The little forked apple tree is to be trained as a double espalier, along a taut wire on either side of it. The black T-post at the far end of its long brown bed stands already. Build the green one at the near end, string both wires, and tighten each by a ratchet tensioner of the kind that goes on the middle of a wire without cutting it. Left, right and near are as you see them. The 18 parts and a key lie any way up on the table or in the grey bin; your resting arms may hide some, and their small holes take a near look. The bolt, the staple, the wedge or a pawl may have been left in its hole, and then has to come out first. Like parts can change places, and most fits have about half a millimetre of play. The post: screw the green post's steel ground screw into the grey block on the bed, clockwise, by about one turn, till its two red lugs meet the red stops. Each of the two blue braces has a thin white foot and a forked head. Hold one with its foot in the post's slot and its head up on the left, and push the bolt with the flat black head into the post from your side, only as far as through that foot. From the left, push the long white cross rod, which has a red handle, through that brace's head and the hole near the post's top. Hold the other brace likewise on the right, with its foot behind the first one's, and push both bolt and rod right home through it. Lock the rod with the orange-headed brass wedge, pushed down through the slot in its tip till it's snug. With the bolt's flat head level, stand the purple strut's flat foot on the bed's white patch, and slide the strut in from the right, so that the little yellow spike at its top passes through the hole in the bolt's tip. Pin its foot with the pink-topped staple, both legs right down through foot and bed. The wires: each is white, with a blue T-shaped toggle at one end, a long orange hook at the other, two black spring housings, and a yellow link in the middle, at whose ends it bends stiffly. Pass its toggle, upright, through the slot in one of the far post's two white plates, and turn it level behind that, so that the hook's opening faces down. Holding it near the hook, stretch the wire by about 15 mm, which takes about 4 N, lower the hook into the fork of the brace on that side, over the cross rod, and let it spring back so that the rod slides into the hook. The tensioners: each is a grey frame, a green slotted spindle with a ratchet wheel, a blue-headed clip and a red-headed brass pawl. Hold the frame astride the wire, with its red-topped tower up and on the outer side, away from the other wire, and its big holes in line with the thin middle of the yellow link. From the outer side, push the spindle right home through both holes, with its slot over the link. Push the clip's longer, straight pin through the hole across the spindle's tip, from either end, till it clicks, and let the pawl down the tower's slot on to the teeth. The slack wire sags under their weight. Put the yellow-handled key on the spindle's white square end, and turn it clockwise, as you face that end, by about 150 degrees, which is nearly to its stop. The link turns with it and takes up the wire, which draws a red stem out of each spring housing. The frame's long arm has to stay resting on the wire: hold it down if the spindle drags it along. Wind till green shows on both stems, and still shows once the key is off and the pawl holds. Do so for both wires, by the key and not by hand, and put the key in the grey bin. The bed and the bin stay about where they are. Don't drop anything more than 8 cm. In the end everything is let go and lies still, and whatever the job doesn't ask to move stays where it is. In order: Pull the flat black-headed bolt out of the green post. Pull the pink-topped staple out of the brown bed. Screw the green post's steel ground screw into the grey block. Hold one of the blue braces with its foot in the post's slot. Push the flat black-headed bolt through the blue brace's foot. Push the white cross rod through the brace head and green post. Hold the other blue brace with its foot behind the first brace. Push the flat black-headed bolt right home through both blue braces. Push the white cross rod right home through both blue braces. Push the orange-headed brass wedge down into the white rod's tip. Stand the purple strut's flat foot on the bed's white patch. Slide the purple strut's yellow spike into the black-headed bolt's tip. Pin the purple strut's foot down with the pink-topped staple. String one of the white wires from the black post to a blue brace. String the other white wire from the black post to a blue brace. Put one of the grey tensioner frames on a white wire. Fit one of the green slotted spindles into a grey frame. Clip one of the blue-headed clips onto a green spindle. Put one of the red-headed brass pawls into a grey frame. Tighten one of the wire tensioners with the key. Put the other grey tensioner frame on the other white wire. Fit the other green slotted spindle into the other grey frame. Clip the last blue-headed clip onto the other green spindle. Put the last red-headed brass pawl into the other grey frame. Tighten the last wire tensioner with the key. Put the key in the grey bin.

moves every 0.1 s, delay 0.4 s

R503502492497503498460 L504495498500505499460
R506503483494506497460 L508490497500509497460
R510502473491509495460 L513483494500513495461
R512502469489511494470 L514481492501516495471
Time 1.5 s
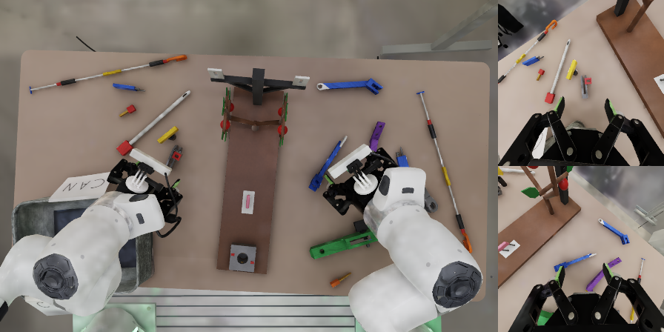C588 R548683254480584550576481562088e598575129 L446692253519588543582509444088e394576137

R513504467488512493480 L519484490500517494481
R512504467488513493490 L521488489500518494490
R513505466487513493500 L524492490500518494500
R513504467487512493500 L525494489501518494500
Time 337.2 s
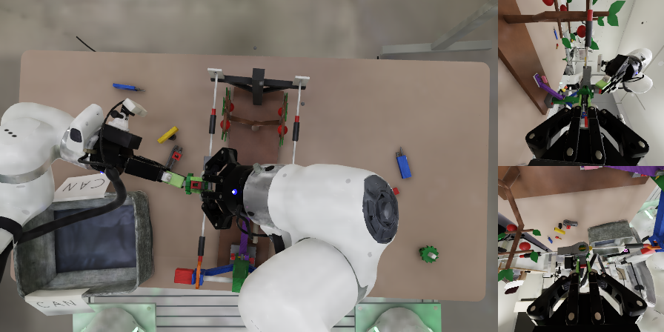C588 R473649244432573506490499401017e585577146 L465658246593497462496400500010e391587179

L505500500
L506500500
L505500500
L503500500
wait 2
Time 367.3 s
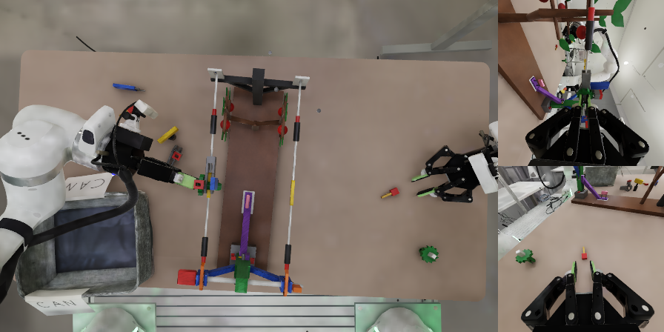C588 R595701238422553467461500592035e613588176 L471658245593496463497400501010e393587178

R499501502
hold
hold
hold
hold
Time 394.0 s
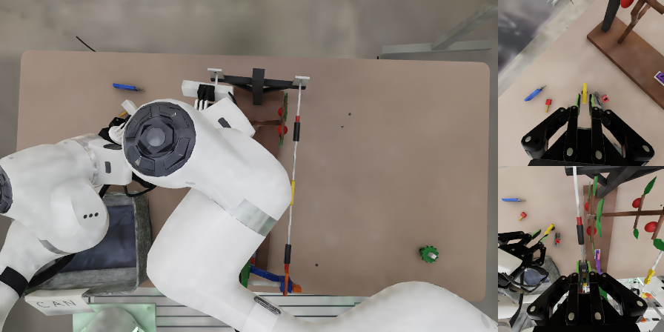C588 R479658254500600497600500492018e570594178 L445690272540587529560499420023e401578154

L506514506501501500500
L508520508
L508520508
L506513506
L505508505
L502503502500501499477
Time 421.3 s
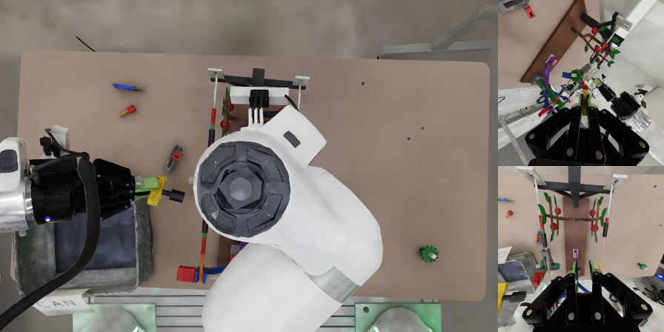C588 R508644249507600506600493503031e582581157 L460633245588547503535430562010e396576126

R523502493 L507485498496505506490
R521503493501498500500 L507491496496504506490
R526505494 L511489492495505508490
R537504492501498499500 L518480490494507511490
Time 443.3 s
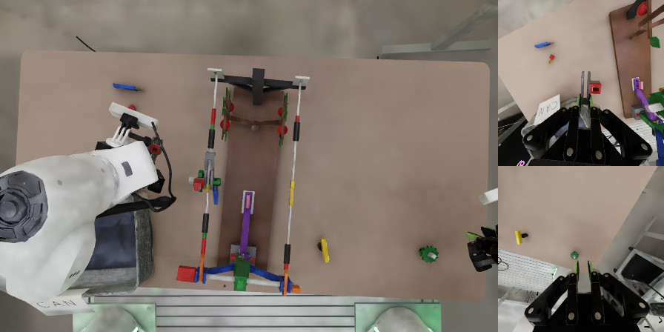C588 R603659216506600499590495544025e606584097 L445663255506599513592499461017e391576140

R496516492493492494500 L502462500499497500490
R497511496496495496500 L501474499
R498509496496496497500 L501479500499499500490
R499511494495494496500 L501475501498498500490
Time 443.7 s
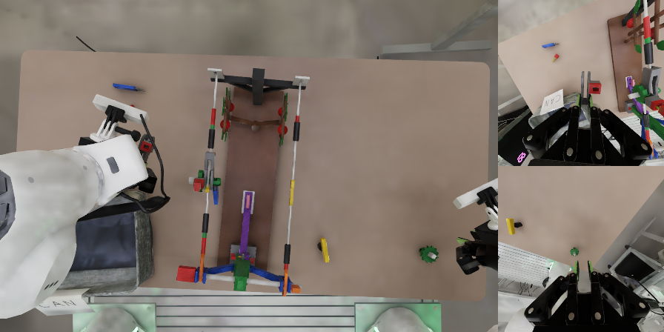C588 R602663213511599493584494553025e606583100 L445652255505599512593499464017e390576138

R497516491493492494500 L502462501
R497511496496494496500 L502474500498499500490
R498509496496495496500 L509482499498498500490
R498511493495493495500 L515478499
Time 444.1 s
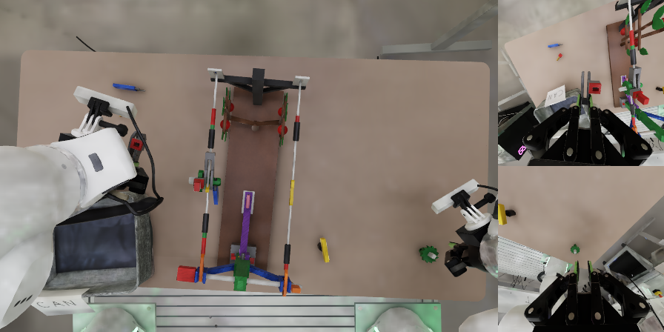C588 R600668210518597486579494561025e606582103 L445640254505599511594499467017e390576138

R496517491493491494500 L518465497499498500490
R497511497496495497500 L510478497
R500509497496496497500 L518494496498499499490
R500511494495493496500 L530502494498498499490
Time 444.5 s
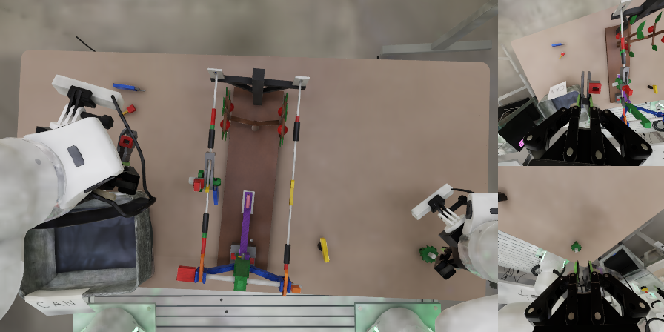C588 R599673207525595480572495569025e605580106 L447629254504599510595499469017e392576140

R497517491493491493500 L540496491499498500490
R497511497497495496500 L523496494
R500509498498497498500 L518504496499498500490
R503511496497496498500 L524511494
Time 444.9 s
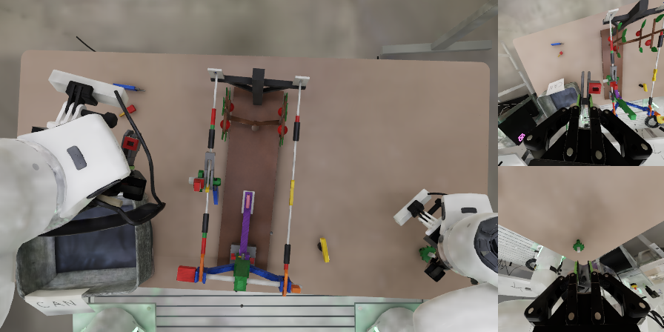C588 R598678204532592475565498576025e604579110 L454623251504600508596498472017e394576142

R502516493496495496500 L537514490499498500490
R500512498498496497500 L526509495
R501506500 L520507497499498500490
R504505500 L525508495
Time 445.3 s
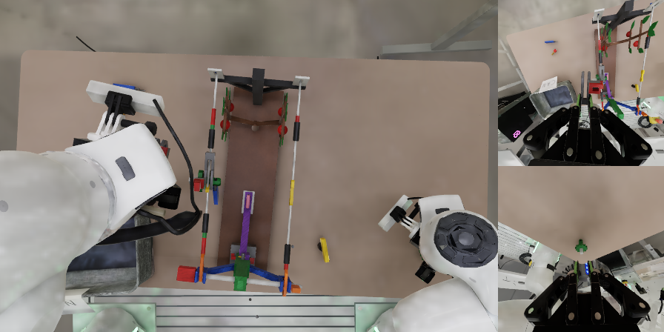C588 R598683202538588472560500580025e603578114 L464623247503600507597498475017e397576144

R505507498 L537514490498498499490
R503506499 L525510495
R501502501 L521508496499498499490
L526508493
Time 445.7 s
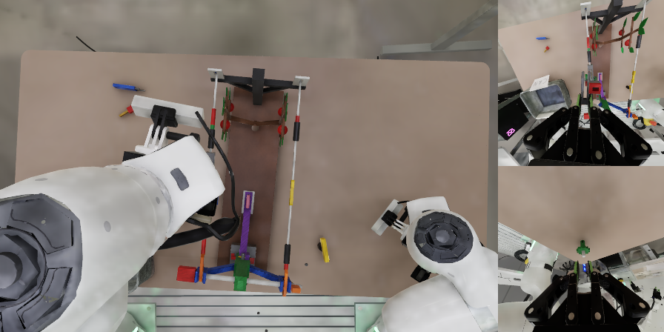C588 R598687200541587471557500582025e603577116 L477628242502600506598499478017e401576146

L537513489499498500490
L525510496
L520508498499499500490
L525508494499498500490
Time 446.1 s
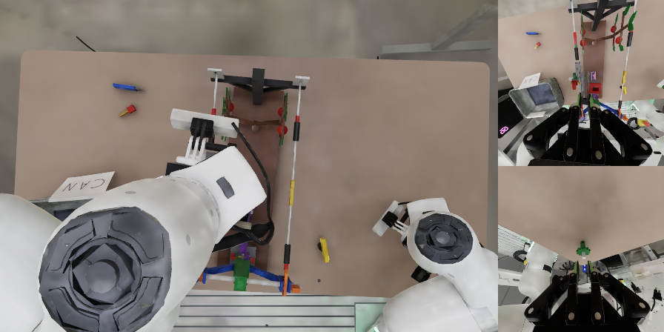C588 R599688200541587472557500582025e603577116 L485631239503600505598498481017e404577148

L537514489498498500490
L526510495
L520509497499498499490
L522509495499497499490
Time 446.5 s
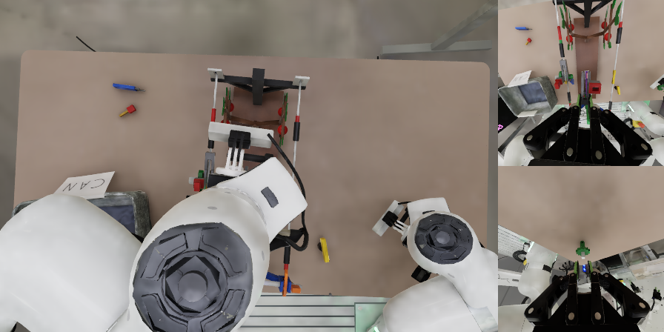C588 R599688200541587472557500582025e603577116 L495635236502600503599499484017e409578151

L530513491
L522511496
L512507499500499500490
L509507499
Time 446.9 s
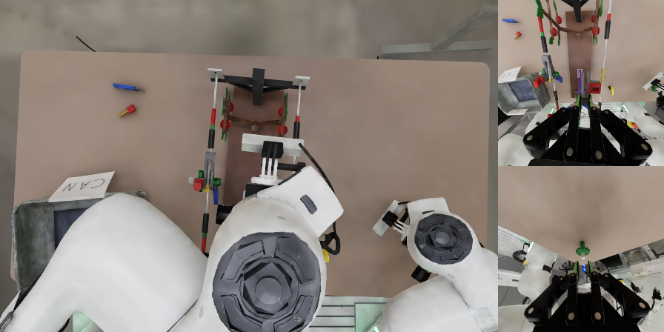C588 R599688200541587472557500582025e603577116 L505639233502600502599498488017e413580154

L512510498499499500490
L511510499
L508506500
L506503499
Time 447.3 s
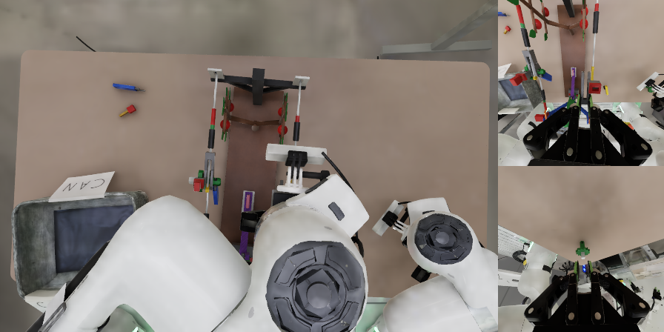C588 R599688200541587472557500582025e603577116 L511643230501600501599499489017e417581155

L504505499
L503508501
L503509501
L503508501
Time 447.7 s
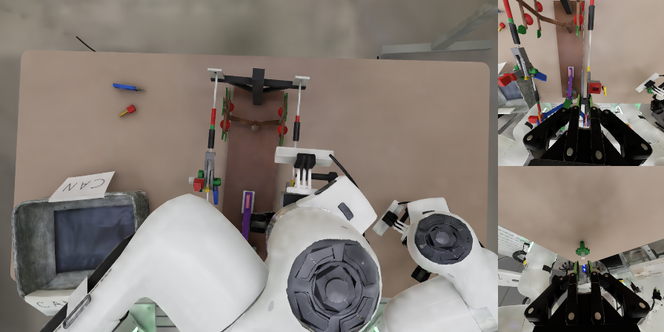C588 R599688200541587472557500582025e603577116 L514646230501600501599499490017e419582156

L502505500
L502503500
L502501500
hold
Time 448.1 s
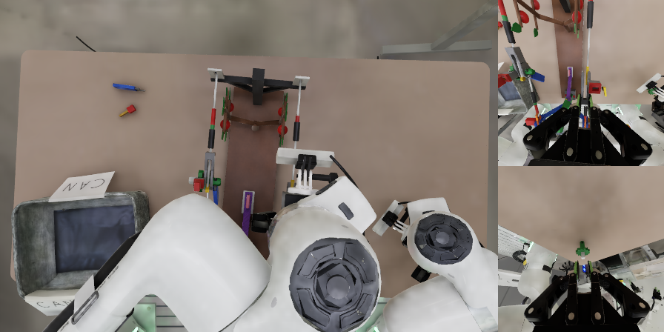C588 R599688200541587472557500582025e603577116 L514649230501600501599499490017e419582157

hold
hold
hold
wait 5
R504507498
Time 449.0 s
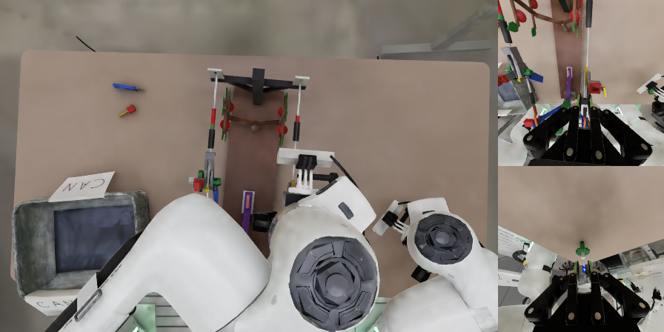C588 R599688200541587472557500582025e603577116 L515649230501600501599499490017e419582157

R508514496499501500500
R510520494
R510520495
R506514497
R504509498
R502503500500501500475
R501501501500501500475
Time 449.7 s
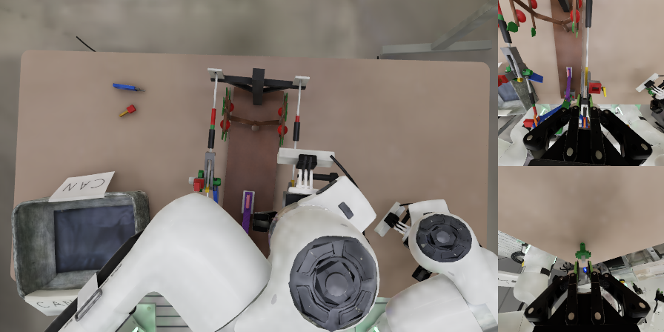C588 R602695198541587471557501582025e603577117 L515649230501600501599499490017e419582157

R501501501500500500478
R500500501500500500488
R500500500500500500490
R500500500500500500490
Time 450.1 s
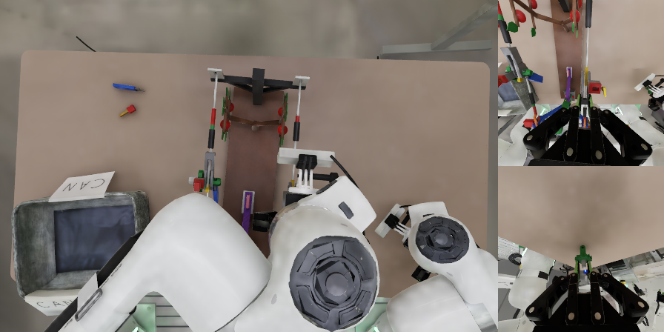C588 R603697197540587471558500581012e603577117 L515649230501600501599499490017e419582157

R500500500500500500490
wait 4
R500495500
R500491500
R500484500
R500480499
R500479499
R500480498
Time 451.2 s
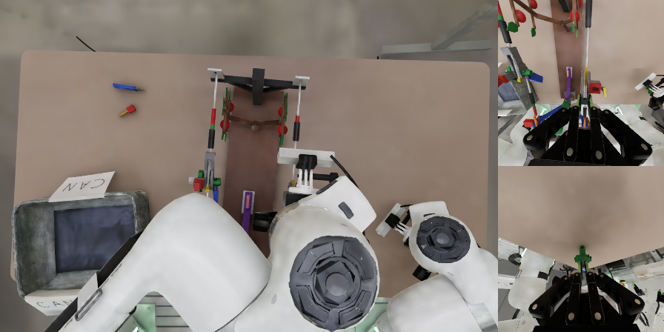C588 R603696198540587471558500582010e603577116 L515649230501600501599499490017e419582157

R500488498
R499495499
R500500499
hold
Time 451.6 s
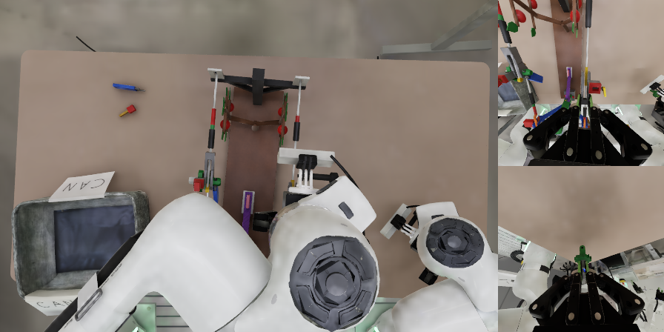C588 R603688198540587471558500582010e604578113 L515649230501600501599499490017e419582157

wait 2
R493497503501499504490
R487495507503498508490
R481491512505497513490
R479489512505496515490
R476489513506495517490
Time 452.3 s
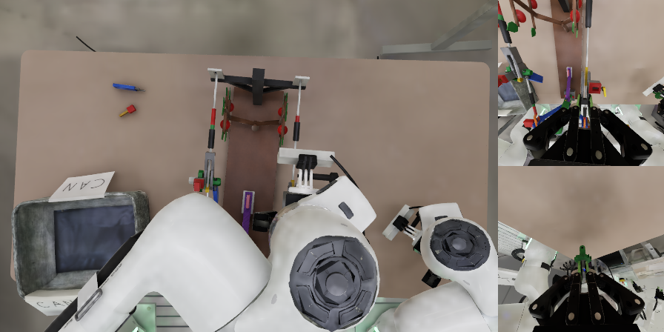C588 R602687198539588472557501582010e605579111 L515649230501600501599499490017e419582157

R475489514506495517490
R475489514506495517490
R475490514505495516490
R475489515506495516490
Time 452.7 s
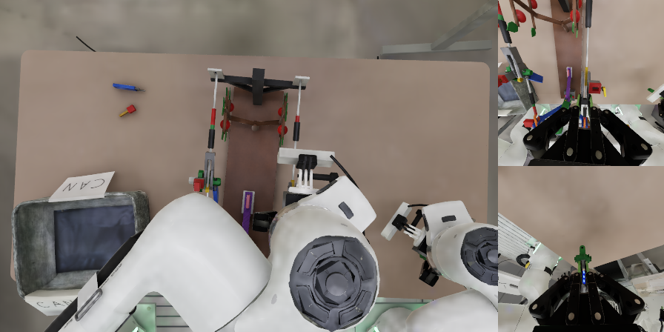C588 R593683204521596481552505585010e608580107 L515649230501600501599499490017e419582157

R475489514506495517490
R475488514506495517490
R475489513505495517490
R475489514506496517490
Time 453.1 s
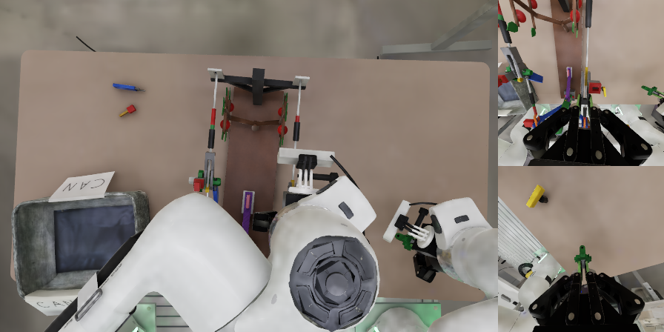C588 R582678212496600493543508590010e614582104 L515649230501600501599499490017e419582157

R475488515506496517490
R475488514506495517490
R474489513505495517490
R474488515506495517490
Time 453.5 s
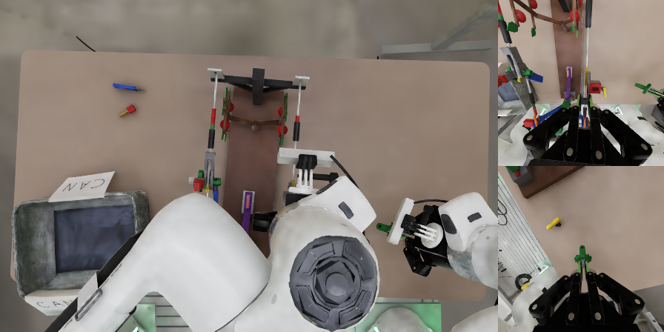C588 R572673217475597500535509593010e618583104 L515649230501600501599499490017e419582157

R475488515506495517490
R474489515506495517490
R474489515506495517490
R474488516506495517490
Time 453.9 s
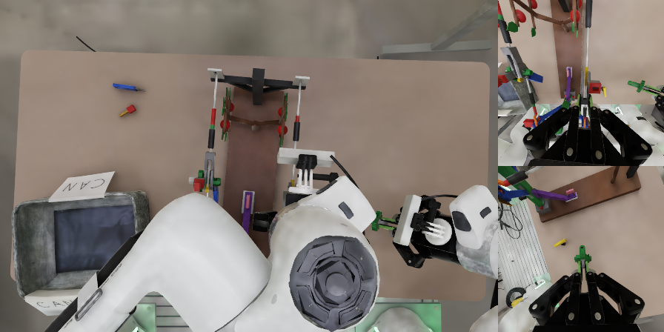C588 R561667224450586507526507596010e625584108 L515649230501600501599499490017e419582157

R474488516505495517490
R475489515505495517490
R478491513505496515490
R484493509504497510490
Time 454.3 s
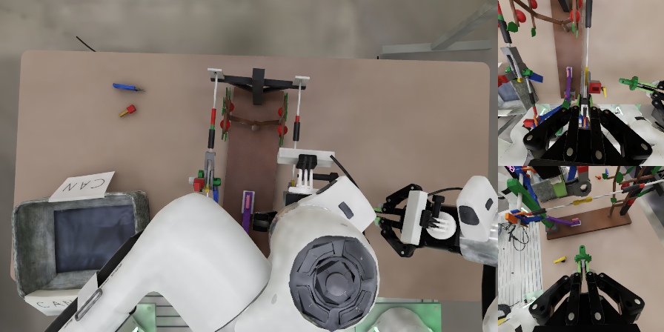C588 R552663230432573510518503598010e631585114 L515649230501600501599499490017e419582157

R487495507503498507490
R488496506502499505490
R488498506501499505490
R491499504501499503490
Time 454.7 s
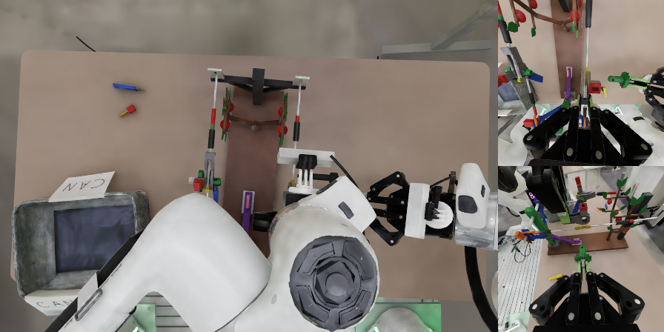C588 R543659235418557510512499599010e636585122 L515649230501600501599499490017e419582157

R493497504501499503490
R496498503e505503506
R495500502e504502506
R494500501
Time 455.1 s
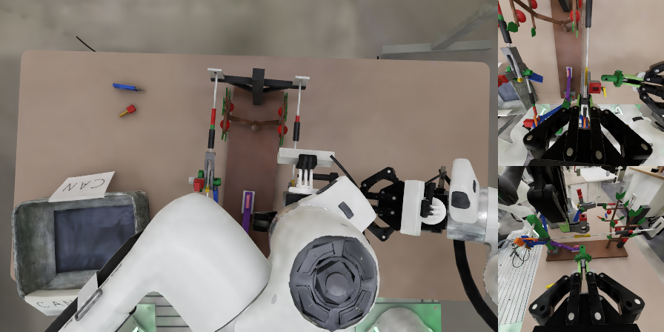C588 R538657237415552510510498599010e638586127 L515649230501600501599499490017e419582157

R493499500
R494499501
R497500501
hold
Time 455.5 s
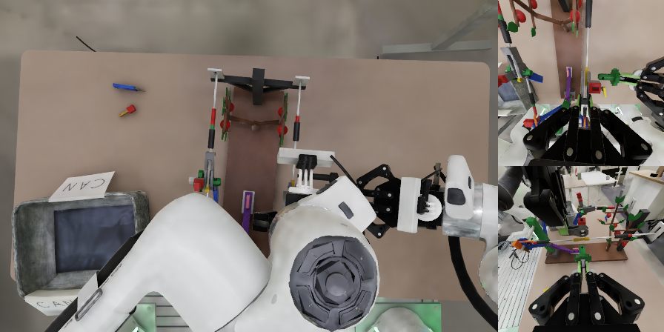C588 R536657237414550510509497600010e639586129 L515649230501600501599499490017e419582157

hold
hold
L500503499
L500506498
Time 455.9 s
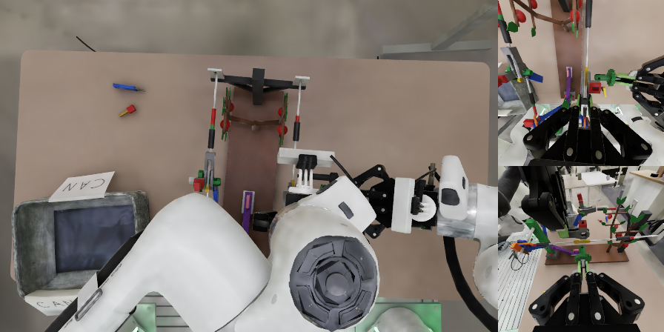C588 R535657237414550510510497599010e639586130 L515649230501600501599499490017e419582157

L500508497
L500507498
L500504498
L501502499
L502501499
L502501499
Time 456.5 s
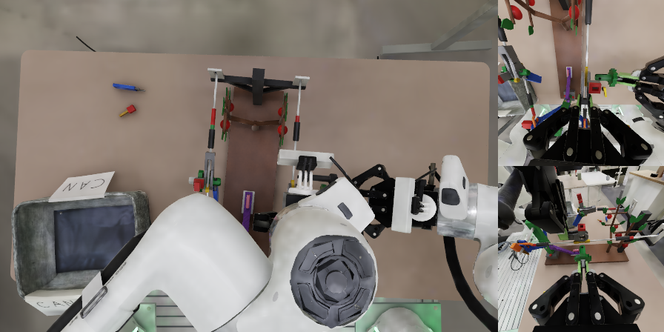C588 R535657237414550510510497599010e639586130 L515652229501600500599499489017e419582157

L501502500
L500502500
L498502500
L497502500
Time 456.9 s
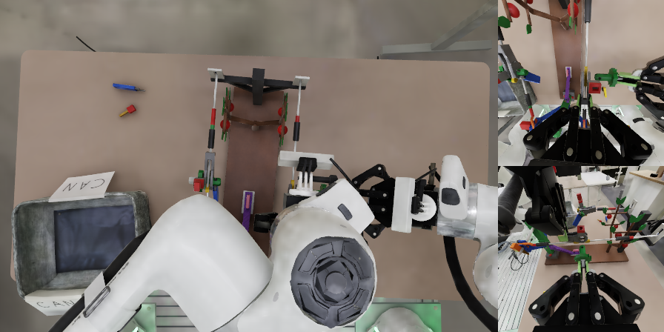C588 R535657237414550510510497599010e638586130 L515652229501600500599499489017e419582156

L499501500
L501501500
L502501500
L502501500
